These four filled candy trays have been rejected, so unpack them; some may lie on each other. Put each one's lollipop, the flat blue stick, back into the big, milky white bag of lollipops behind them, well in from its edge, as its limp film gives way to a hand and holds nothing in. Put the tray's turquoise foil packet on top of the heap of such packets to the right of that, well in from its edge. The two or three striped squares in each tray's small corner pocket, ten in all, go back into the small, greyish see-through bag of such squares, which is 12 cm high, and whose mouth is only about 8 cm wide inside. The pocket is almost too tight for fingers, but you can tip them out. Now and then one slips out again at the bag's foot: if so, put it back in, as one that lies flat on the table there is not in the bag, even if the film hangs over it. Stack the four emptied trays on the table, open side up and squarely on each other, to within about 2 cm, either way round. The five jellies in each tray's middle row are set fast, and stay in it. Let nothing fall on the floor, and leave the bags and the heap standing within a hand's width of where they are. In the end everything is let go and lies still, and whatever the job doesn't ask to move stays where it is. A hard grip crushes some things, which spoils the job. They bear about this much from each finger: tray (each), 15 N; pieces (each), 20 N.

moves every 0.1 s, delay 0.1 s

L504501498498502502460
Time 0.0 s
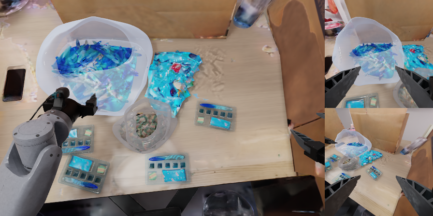C566 R585633299462559571587498549082e592603179 L438664335507558581600500492082e407648214

L509503495497504505460
L516503492495506508460e486491512
L520505490493508510474e482488517
L523503488493511512486
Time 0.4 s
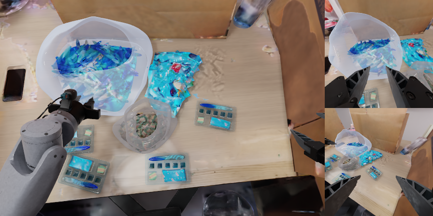C566 R585633299462559571587498549082e592603179 L442667332506565576599507486032e403646217

L526504486493512512500
L526504485492512513500
L526504484492512512500e475466543
L525501485493512511500
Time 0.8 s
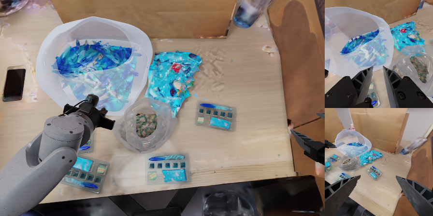C566 R585633299462559571587498549082e592603179 L453670325507575566593520469023e394637230

L524501484493512511500
L527501483492512509500e497474542
L526501483492512509500e501475541
L525500484493512508500
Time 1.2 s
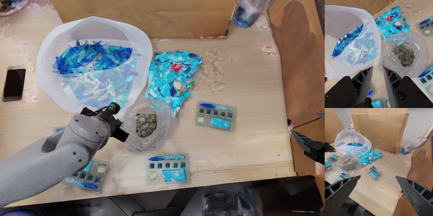C566 R585633299462559571587498549082e592603179 L464672317505584554583527451023e391626247

L526500483493511507500
L525501482493511507500
L526501482493511506500
L526501482493511506500
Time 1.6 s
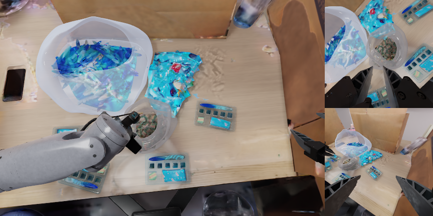C566 R585633299462559571587498549082e592603179 L474673308504590543571528435023e397620261

L527501482493511506500e521471539
L525502483493511507500e525469538
L524502484493511507500
L526504484492512506500
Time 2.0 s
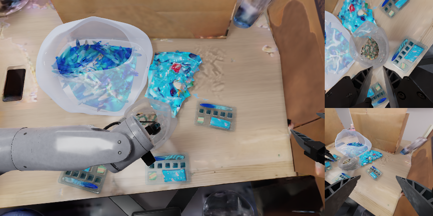C566 R585633299462559571587498549082e592603179 L484675299502595531557524422023e406611275

L527507485492513506500e535479528
L527511488492513507500e538475527
L525513492493513507500
L525517495493513506500
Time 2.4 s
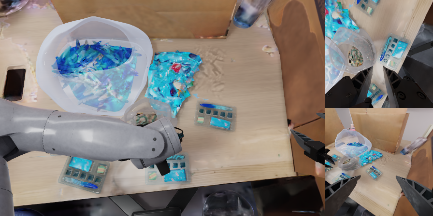C566 R585633299462559571587498549082e592603179 L496679291498598517540517410023e421602285

L522520500495514506500
L518522507496513506500
L515523508496511505500e547473505
L507514508499507504500
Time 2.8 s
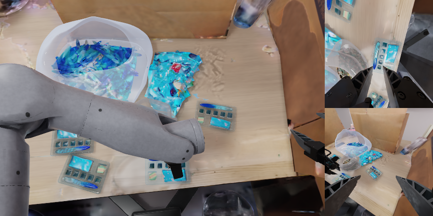C566 R585633299462559571587498549082e592603179 L506688290494600508521509403023e440588291

L505512507500506503500
L507514506498505501500e518498500
L505514505498504501500
L503510507499504501500
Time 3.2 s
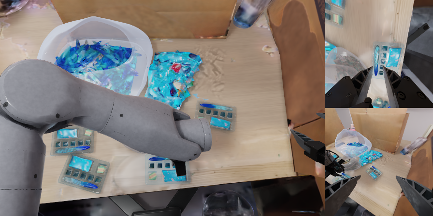C566 R585633299462559571587498549082e592603179 L509693292492599506512507401023e450585291

L503507502e515492498
L502506502499501501500e518486498
L500505506501503502500
L501506505
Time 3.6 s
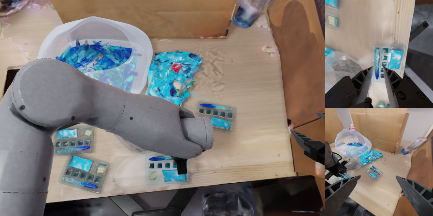C566 R585633299462559571587498549082e592603179 L510696294492600505508506400023e455583291

L503506503499502500500e516491497
L503506503e519487496
L500503507501502501500
L499502503
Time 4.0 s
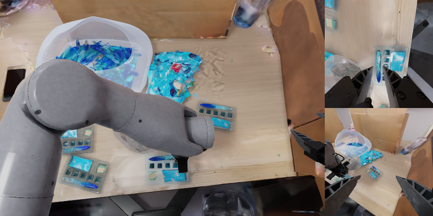C566 R585633299462559571587498549082e592603179 L511699295492600504505505400023e460581290

hold
Le504497499
Le504497499
hold
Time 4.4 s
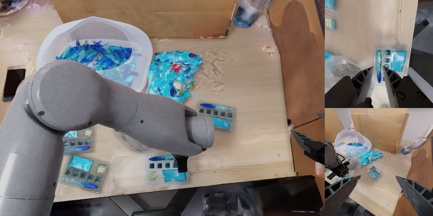C566 R585633299462559571587498549082e592603179 L511699295492600504505505400023e461580290

hold
hold
L500503500
L500506499
L500506498
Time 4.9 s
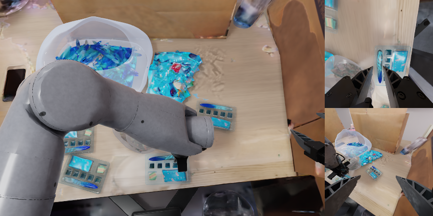C566 R585633299462559571587498549082e592603179 L511700295491600505505505400023e462580289

L500506499e509498498
L500506500e510498498
L499505501
L500505500
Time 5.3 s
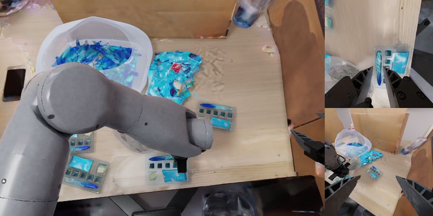C566 R585633299462559571587498549082e592603179 L511702295491600505505505400023e464581289

L500507498
L500506498500501501500
L500506499
L500507499
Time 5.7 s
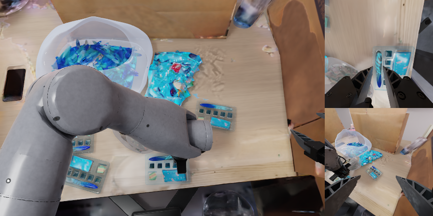C566 R585633299462559571587498549082e592603179 L511704295491599505504505400023e465582289

L500506499
L500506499
L500507499
L500506499
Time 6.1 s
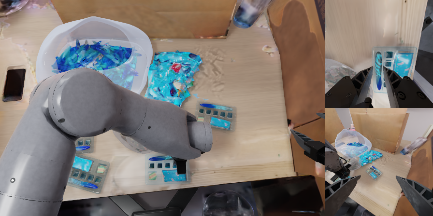C566 R585633299462559571587498549082e592603179 L511707295491599505504505400023e465584289

L501504499
L501503500
L500503500
L500503499
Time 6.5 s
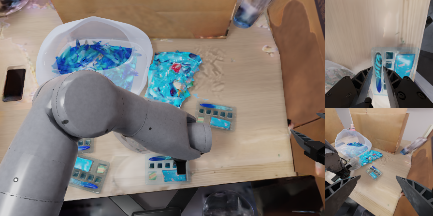C566 R585633299462559571587498549082e592603179 L511708295490599505504505400023e466585289

L500503499
L500500500
hold
hold
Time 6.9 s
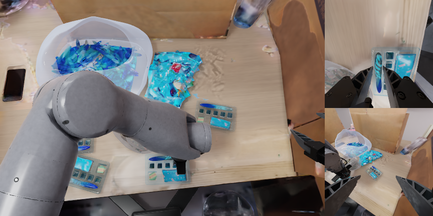C566 R585633299462559571587498549082e592603179 L511708295490599505504505400023e466586289

hold
L500500500500500500495
L500500500500500500495
L500500500500500500492
L500500500500500500492
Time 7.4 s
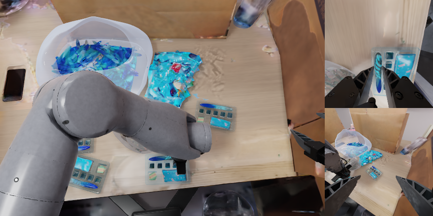C566 R585633299462559571587498549082e592603179 L511708295491599504504505400018e466585289

L500500500500500500493
L500500500500500500494
L500500500500500500495
L500500500500500500495
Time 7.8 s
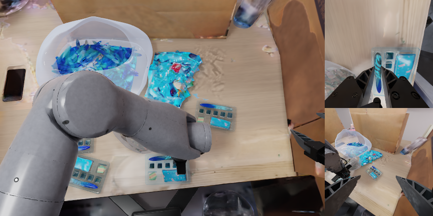C566 R585633299462559571587498549082e592603179 L511708295491599504504505400014e466585289

L500500500500500500506
hold
hold
hold
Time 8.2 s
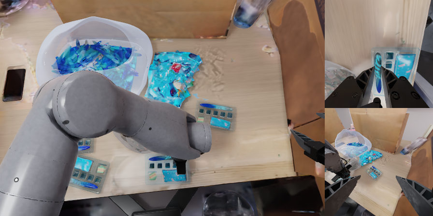C566 R585633299462559571587498549082e592603179 L511708295491599504504505400014e466585289

L500493500
L500487500
L500478500501500500500
L500472500502499500500
L501468500502499499500
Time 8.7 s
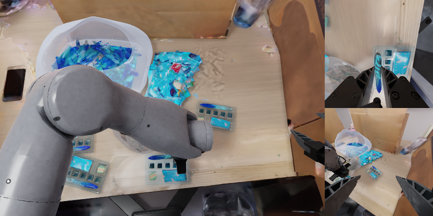C566 R585633299462559571587498549082e592603179 L511702295490599505504506400014e465580289

L501466501503500499500
L500465502503500499500
L500464502503499499500
L495467508504499499500
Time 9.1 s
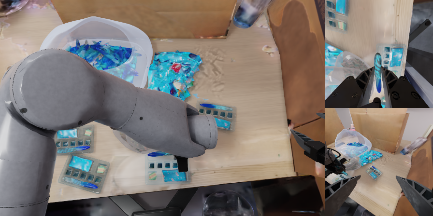C566 R585633299462559571587498549082e592603179 L510688295491599509506510401014e461570287

L490470512504499499500e493468489
L483480519504499499500e493472489
L478487525505499500500
L475494525504498500500
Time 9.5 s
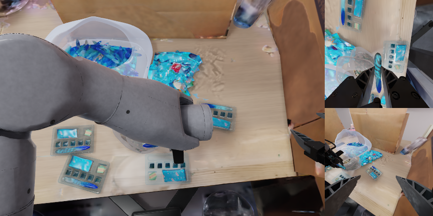C566 R585633299462559571587498549082e592603179 L506678301493599515507515401014e457559284

L476498524504498500500
L475500524503498500500e492492496
L476500524503499499500e494491496
L475499527505499500500
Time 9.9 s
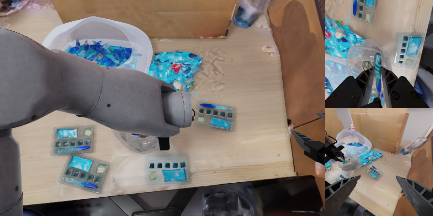C566 R585633299462559571587498549082e592603179 L497678311493598520509520402014e452556283

L476499525504498500500
L476499524503498499500
L476499526504498499500
L476500526504498499500
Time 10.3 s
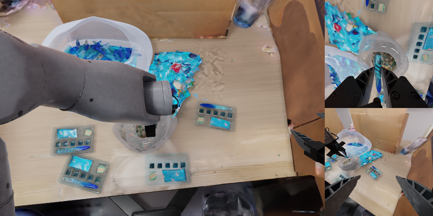C566 R585633299462559571587498549082e592603179 L487678322494596526510526404014e447555283

L477500525503498499500
L476500525503497500500
L476500525504498500500
L476500525504498499500
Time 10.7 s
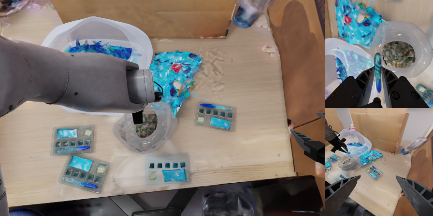C566 R585633299462559571587498549082e592603179 L478677333494595531512532406014e442556283

L475500524503498499500
L476500525503498499500e483508502
L476501525504498499500e483509502
L476501524504498499500
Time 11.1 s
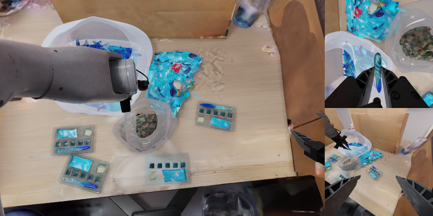C566 R585633299462559571587498549082e592603179 L468677344494593536514537408014e437558284

L476501524503498499500
L476500525503498499500
L475500525504498500500
L476501525504498500500
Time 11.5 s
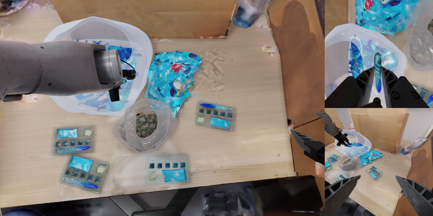C566 R585633299462559571587498549082e592603179 L459677355495591541516542411014e433560284

L476501524503498499500e487513502
L475501525503498499500e486514502
L476501525504498498500
L477501525504498499500
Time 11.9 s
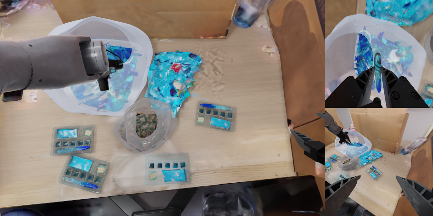C566 R585633299462559571587498549082e592603179 L449677365495589546518546413014e429565285

L475501524503498500500
L476501525504498499500
L475501525504498499500
L475508523504498500500
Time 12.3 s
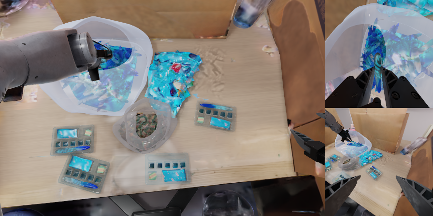C566 R585633299462559571587498549082e592603179 L440677376495586551521551417014e427570287

L477513522504498500500
L483524515503498499500
L489528510503498499500
L495522503
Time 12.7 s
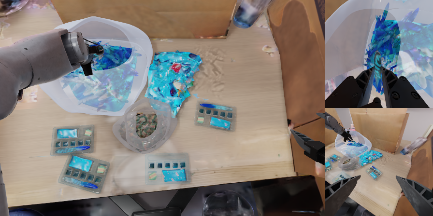C566 R585633299462559571587498549082e592603179 L432683385495583556523556420014e427579288

L499518500e497517500
L500516501501500500500e497517500
L500518499
L500515499501499499500
